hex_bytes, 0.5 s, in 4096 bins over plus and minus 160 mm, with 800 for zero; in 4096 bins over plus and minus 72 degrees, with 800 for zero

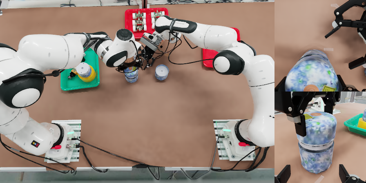R -23 994 500, -59 41 -70, -77 0 64, 89. L -69 943 448, 1 100 0, 98 -1 22, 88. Camera 1051, -3 95 31, 100 3 0

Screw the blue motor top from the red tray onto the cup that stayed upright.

7F98118068008008000007FC8088007FC800802738
